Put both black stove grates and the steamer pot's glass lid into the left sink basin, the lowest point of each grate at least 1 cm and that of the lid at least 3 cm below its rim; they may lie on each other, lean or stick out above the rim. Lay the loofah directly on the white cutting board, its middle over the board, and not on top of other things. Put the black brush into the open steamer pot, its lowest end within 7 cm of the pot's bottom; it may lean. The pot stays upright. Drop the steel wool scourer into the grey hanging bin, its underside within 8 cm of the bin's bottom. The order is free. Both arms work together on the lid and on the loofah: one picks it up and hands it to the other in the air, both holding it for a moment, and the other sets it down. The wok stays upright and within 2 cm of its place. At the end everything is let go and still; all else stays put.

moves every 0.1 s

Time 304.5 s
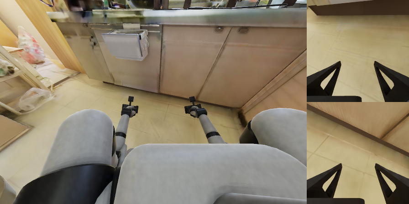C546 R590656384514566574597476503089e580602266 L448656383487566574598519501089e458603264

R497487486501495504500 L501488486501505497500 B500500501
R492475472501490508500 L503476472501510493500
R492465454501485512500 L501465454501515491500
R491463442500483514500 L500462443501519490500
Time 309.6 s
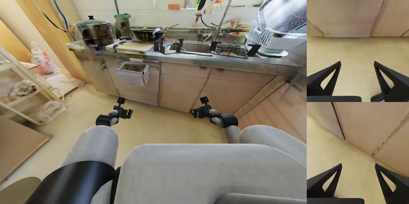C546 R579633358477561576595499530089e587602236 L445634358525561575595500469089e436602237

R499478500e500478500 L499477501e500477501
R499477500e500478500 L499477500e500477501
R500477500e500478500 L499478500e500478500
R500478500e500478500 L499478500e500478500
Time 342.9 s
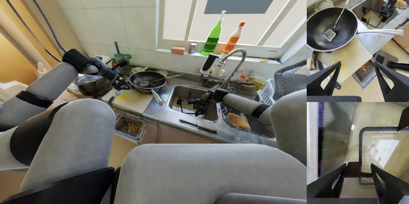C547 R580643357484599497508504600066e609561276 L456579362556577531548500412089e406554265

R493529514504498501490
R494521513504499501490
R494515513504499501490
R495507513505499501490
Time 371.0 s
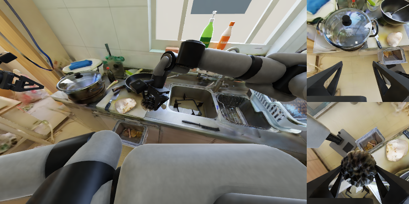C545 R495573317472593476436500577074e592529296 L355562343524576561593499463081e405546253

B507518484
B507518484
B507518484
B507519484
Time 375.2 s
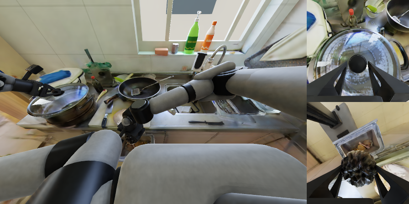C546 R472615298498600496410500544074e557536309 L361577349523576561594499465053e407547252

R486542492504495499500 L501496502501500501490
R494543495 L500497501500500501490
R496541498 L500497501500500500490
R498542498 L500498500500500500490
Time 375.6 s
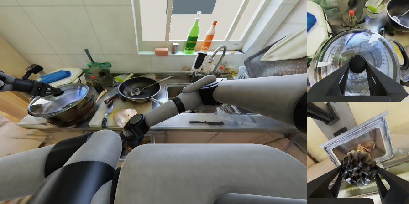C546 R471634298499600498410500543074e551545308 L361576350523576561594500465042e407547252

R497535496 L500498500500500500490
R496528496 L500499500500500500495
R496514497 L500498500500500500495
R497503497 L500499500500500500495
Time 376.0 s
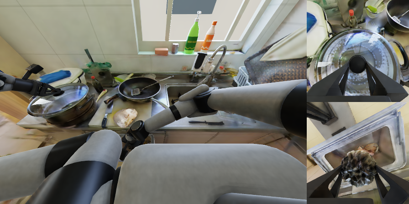C546 R471644298499600498410500543074e549552306 L361576350523576561594500465042e407547252

R497497498500500501517 L500499500500500500505
R497497499500500501517
R498497499500500501511
R499498500
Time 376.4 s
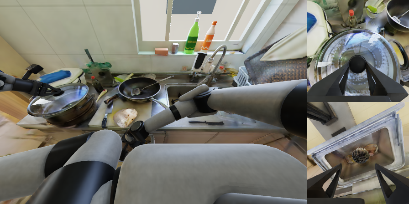C546 R470644297499600498410500543089e549552306 L361576350523576561594500465042e407547252

hold
hold
hold
hold
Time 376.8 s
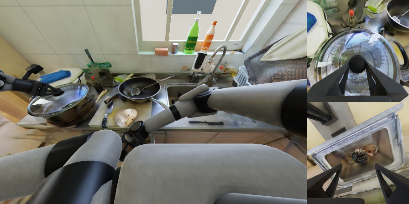C546 R470644297498600498410500543089e549552306 L361576350523576561594500465042e407547252

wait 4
R500487500 L500494500500500500490
R500476500 L500488500
R501463502500500500500 L501477501
R507459504499500500500 L502466502
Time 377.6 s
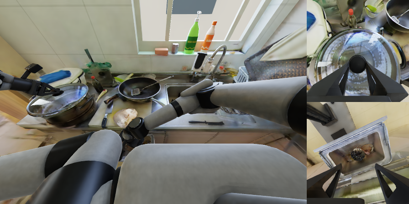C546 R468633296495600498409496541089e552547307 L361574349523577559594498465042e407547252

R514455507500497505500 L513458505503503500490
R520455511501496510500 L525455507504505500490
R528455516502494516500 L544461509504508498490
R530453520503493521500 L555468508504509497490
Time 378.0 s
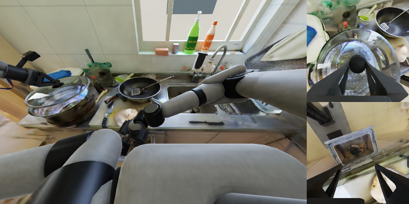C546 R474613298475597497408477531089e570535306 L373562351529575559591498459042e407545252

R534453522503493522500 L560472507504510496490
R533453522503493522500 L561473506504510496490
R534452520503495522500 L560472506504510496490
R534451518504497523500 L560469507505510496490
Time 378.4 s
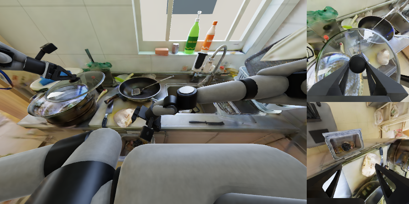C546 R485593304444583496418446519089e597525291 L399555353542572555584492446042e407546251

R536450514504500523500 L558469507505509496490
R537450511503502524500 L560468506505509496490
R537450510503503524500e526471447 L560471506504509497490
R538451511503504524500e517472451 L559475505504509497490
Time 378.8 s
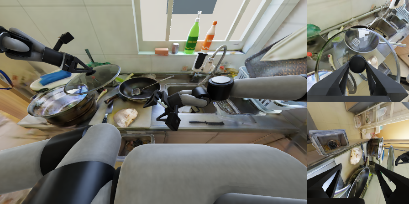C546 R498571307417556499444418516089e611516272 L423547356554567552576489436042e407543253

R535454519504503523472 L560481503503507498490
R534462528505504523471 L561486500501505499490
R529473543506505522484 L561493497500504500490
R525483549506504521500 L561496496500503501490
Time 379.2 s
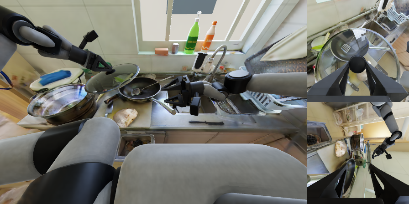C546 R511556320404525507475404510059e614515265 L449547355558567547571486431042e407537256

R522488557507504521500 L560497496500503501490
R518489554506503522500 L561496497501503501490
R514491548505503519500e503554524 L551494499502503501490
R512496539504502516500 L543495499
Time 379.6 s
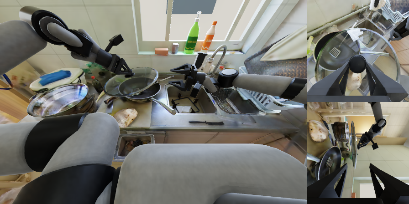C546 R519548343401496514504400498060e614529275 L472549353560568542568485429042e408526259

R506506518500501508500 L522493502
R501509504497500502500 L507492502
R499501498 L499491504
L499491504
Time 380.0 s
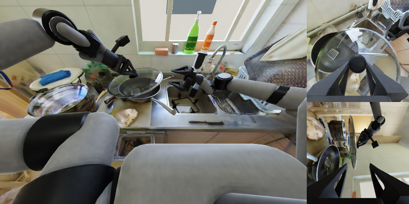C546 R520551345401492514508400499060e614537277 L475550352559569542568486428042e409521260

L499491504
L499491504
L500492503
L501494502
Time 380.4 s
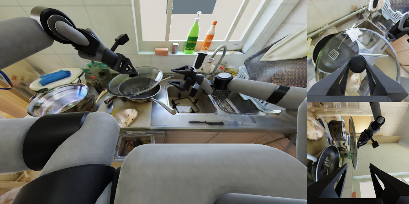C546 R520551345401491514509400500060e614537277 L475549353559568543568486428042e409521260

L500496501
L500497501
L500497501
L500497500
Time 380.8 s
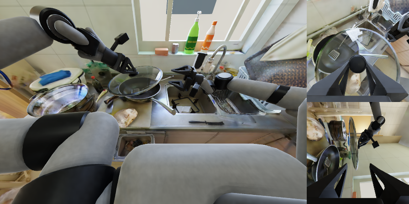C546 R520551345401491514509400500060e614537277 L475548353559568544568486428042e409521260

hold
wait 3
R491499501500501501500
R481500502
R471498502501500502485
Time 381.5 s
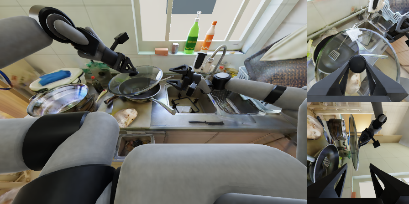C546 R516551347402491515509400499056e613539279 L475548353559568544568487428042e409521260

R466498501500500501485e491532511
R466497502500500501492e490536511
R469498503
R474501504
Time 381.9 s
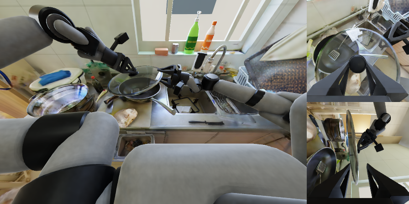C546 R504549347402490514510400498044e610548283 L475548353559568544568486428042e409521260

R478499503e488521509
R488500502500500500460e493517504
R496500501500500501460
R499500500500500500472
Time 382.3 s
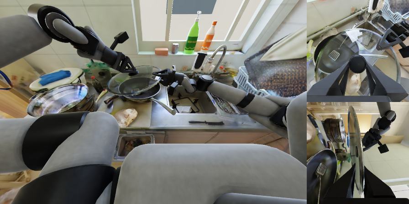C546 R498550348401491514509400500015e607554285 L475547353559568544568487428042e409521260

R501498501501501501486
R501497501501501501486
R500497501501500501486
R500496501
R501497501
R500496501
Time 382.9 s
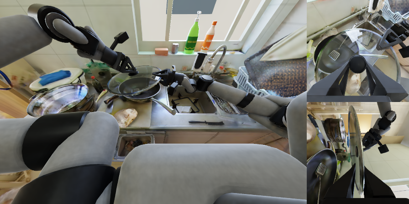C546 R498551348401491514509400499015e607554285 L475547353559568544568487428042e409521260

R501496501
R501497500
R500497500
R501497501
R501498500
R500497500
R500498501
R500498500
R500497500
R500498500
R500498500
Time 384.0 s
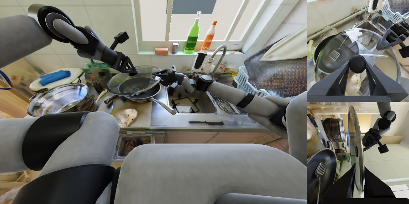C546 R498551348401491514509400499015e607554285 L475547353559568544568487428042e409521260

R500498500 L500499500500500500528
R500498500 L500499500500500500528
L500500500500500500520
R499498498
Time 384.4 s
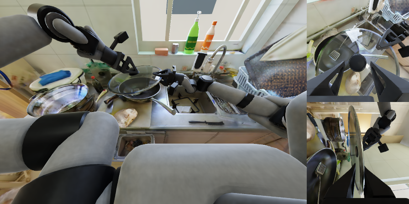C546 R499551349402491515509400499015e607554285 L475547353559567544569487428068e409521260

R499497498
R499497498
R499498499
L495493496
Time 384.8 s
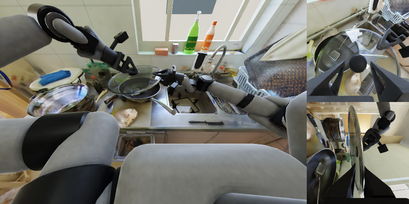C546 R499550348402490515510400499015e607554285 L475547353559567544569487428069e409522260

L489486492
L482478486
L478471485
R511494503496505495490e510493491 L480474487
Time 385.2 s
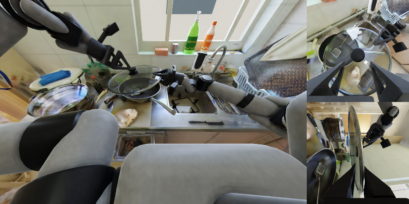C546 R499550348402492515508400500015e608552284 L468539348559568544568487428069e408528258

R521489507492509491490e520477483 L484480489
R535484511490513488490 L491489494500500500486
R542485514488516484490 L497495498500500500486
R544479513488517483490 L499498499499500500493
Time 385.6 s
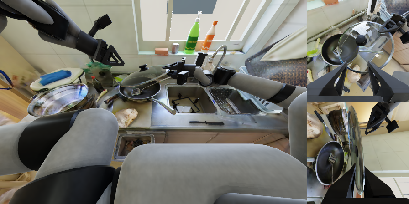C546 R512544352406512533493402517015e616537275 L465536346559567544568487428054e408531258

R545478513489517482490
R545480511489517482490
R546481512489517483490
R546488510488517484490
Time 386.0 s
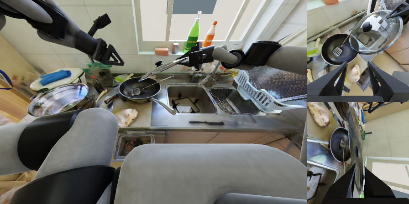C546 R529537356422540548477410538015e618515262 L465535346559567544568486428054e408530258

R547496509487518484490
R548508506486518485490
R549515504486518486490
R548520502485517487490
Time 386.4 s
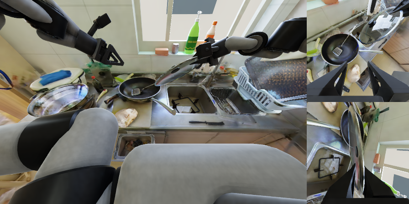C546 R546541358445564553473426561015e617507254 L465535346559567544568486428054e408530258

R548519502485518487490
R544521501485518487490
R541524499485518487490
R536530496485519488490
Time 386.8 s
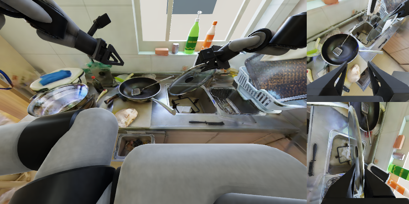C546 R563551358471583548482446582015e616506253 L465535346559567544568486428054e408530258

R531532495485519488490
R526533495485517489490
R527533496486517490490e496506519
R522540496488513492490e495507518
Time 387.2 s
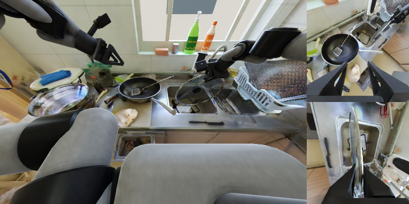C546 R573567355493594532497467594015e616510259 L465535346559567544568486428054e408530258

R518538499491510493490
R511539504496505495490
R507551501496502497490
R506557499496501498490
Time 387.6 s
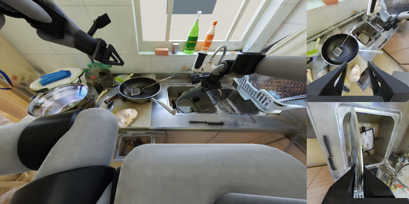C546 R575585354499597525502475597015e616516266 L465535346559567544568486428054e408530258

R506555500496501499490
R506544506497501498490
R507540508496500498490
R505536509495500499490
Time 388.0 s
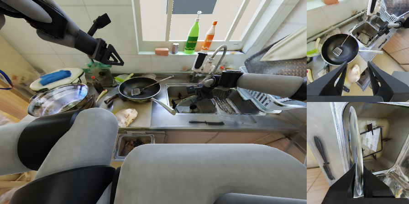C546 R576603356499598520503480598015e615526272 L465535346559567544568486428054e408530258

R504535509493500499490
R503530512492500498490
R503527515492499498490
R503520515493499499490
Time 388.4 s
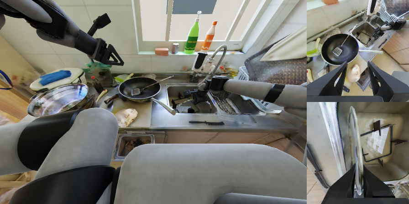C546 R576616360499600507503493600015e612534280 L465535346559567544568486428054e408530258

R504515515494499499490
R505505512
R505500506
R506500502501500497540
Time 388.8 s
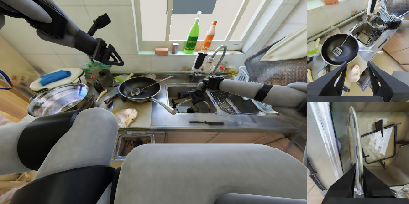C546 R576618363498600503503497600018e610538283 L465535346559567544568486428054e408530258

R506500502501500497540
R505501500500500498539
R506504497499500498519
R505504497499500499506
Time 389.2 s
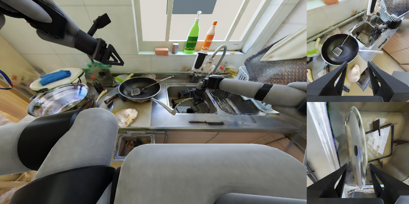C546 R576617365499600506502494600059e609537283 L465535346559567544568486428054e408530258

R503503497
R502503497
R501501498
R501489498
